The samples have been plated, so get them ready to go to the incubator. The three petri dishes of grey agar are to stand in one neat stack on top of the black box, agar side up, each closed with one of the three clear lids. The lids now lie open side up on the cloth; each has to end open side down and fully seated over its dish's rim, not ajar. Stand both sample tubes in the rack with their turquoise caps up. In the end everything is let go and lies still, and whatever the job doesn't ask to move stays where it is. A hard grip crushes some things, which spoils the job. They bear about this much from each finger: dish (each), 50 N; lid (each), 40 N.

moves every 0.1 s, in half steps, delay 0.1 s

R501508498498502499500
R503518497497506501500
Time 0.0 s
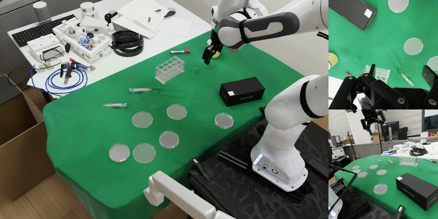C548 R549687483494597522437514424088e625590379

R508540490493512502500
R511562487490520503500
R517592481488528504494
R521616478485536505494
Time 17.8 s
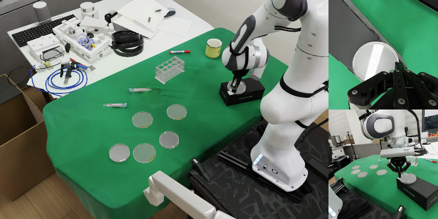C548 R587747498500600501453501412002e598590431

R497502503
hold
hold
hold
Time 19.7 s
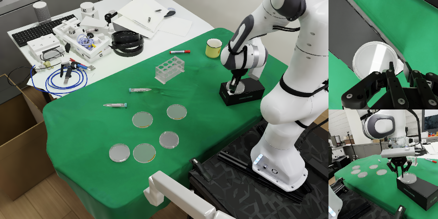C548 R586747498500600500453500412024e597590432

hold
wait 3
R502496501
R502490501
R500474500
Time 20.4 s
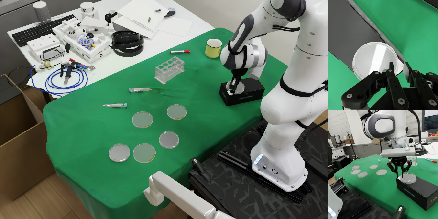C548 R586747499500600500453500412024e597590432

R500460500
R497446497
R496438494
R476448483503498499500
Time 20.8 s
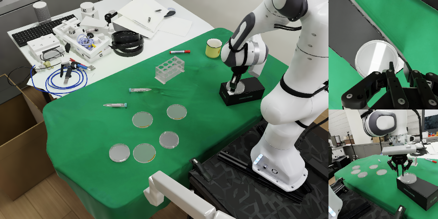C548 R586743499500600499454499411024e598589429

R456462474504496499500
R432484459503490499500
R412500448503486499500
R393512437503482499500
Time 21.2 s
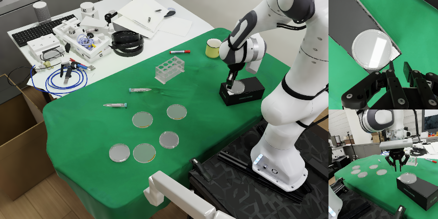C548 R577740497500600499458499409024e598588424

R379518434503478499500
R372526436504476499500
R369534439504476499500
R368542441506476500500
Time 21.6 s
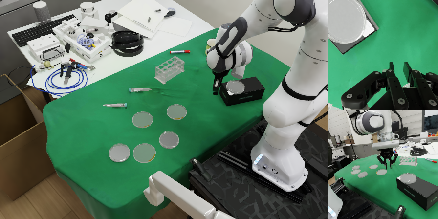C548 R560742488500600498469498405024e594588424

R368548447504476499500
R366552453504476501500
R365554457504476501500
R370558461506478502500
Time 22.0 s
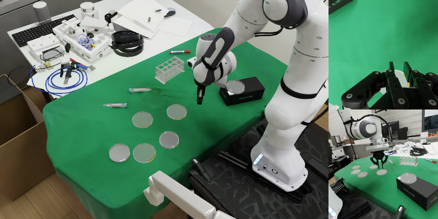C548 R538748477501600498484498401024e583592427

R375562463506478502500
R398558471504482501500
R419554478503486503500
R442542490503490503500
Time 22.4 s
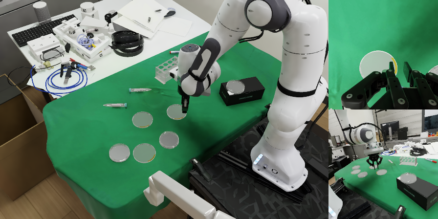C548 R522756470502600499495499400024e573597431

R459532496503494503500
R474518501
R482508502
R487502502505500504500
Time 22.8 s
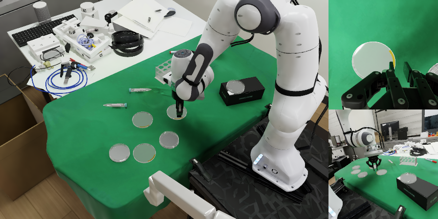C548 R518760469502600498498498400024e569600433

R489500500505502504500
R491500501505502504500
R494500498
hold
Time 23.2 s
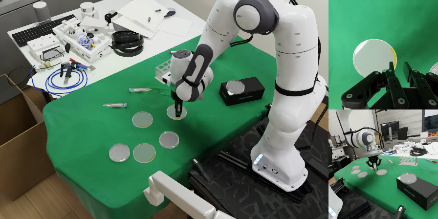C548 R517760470501600500498500400024e568601433

hold
R504500495
R503500497
R503498497
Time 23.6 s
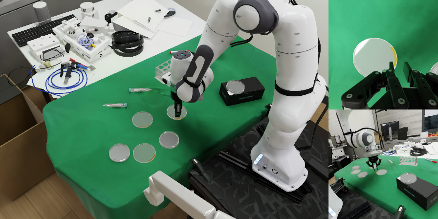C548 R517760470501600500497501400024e568601433

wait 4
R502500501
R500502500
R500510500
R499516502
R499526502
R499534502
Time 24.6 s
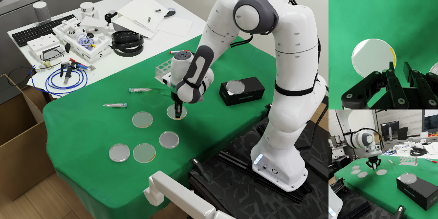C548 R517761469500600501497501400024e568601434

R499540504
R498542506
R495536507
R494530511
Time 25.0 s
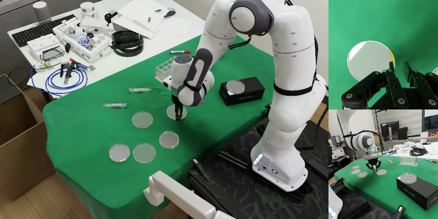C548 R518765468500600500497500400024e566604436

R493522514
R493516514
R493512514
R493510513
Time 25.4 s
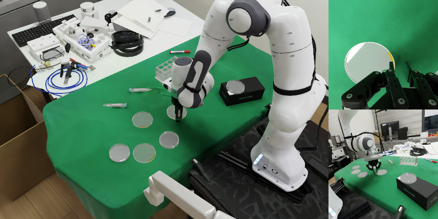C548 R518767468500600500497500400024e564605437

R493510513
R494508511
R495508507
R499504502
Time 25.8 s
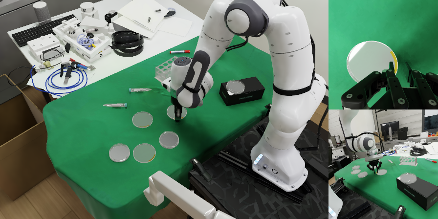C548 R517768469500600500497500400024e564606437

hold
hold
hold
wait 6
R503496499499500502476
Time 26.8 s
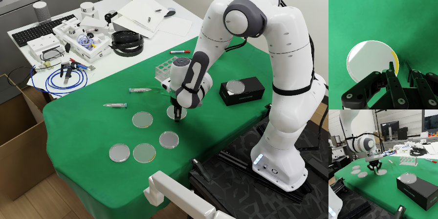C548 R517769470501600500497500400024e563607437

R503496499499500502476
R503496499499500502479
R503496499499500502489
R503496499
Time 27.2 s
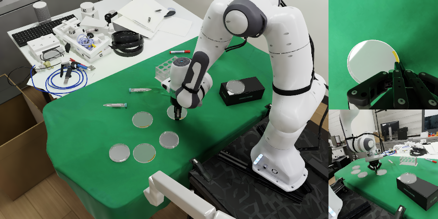C548 R517769470501600501497501400004e563607437

R501498498
hold
hold
hold
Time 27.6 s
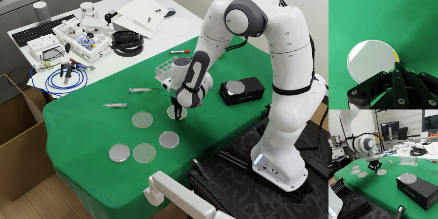C548 R517768470500600500497500400004e563606438

hold
hold
R505488504
R510474508500502500497
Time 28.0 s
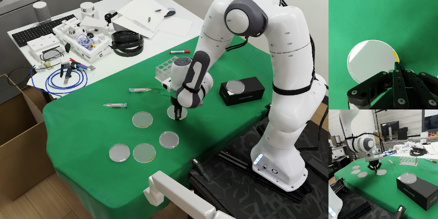C548 R517768470500600500497500400004e564606437

R526454516500514500497
R541438523499526497497
R560428529499540497497
R572422532497550497497
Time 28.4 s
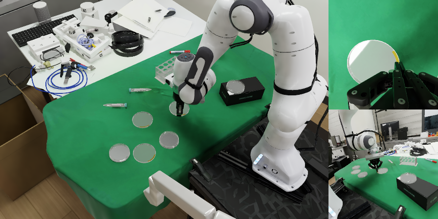C548 R520763473499600501491501400004e568603436

R582422533497556497497
R588426533497560497497
R586432532497558497497
R582438531496556499497
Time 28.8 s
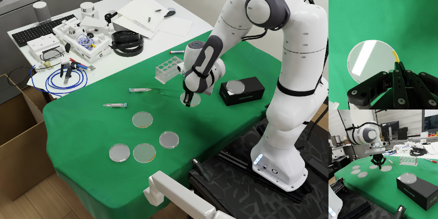C548 R531753480499600502466502406004e578596432

R563452520494546498497
R560456521494544498497
R562458524494546498497
R550466520496540501497
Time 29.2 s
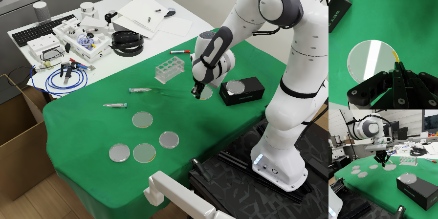C548 R543745486500600502445502417004e586591427

R557466524496544501497
R562466528496546501497
R553470523496540501497
R558470527496542501497
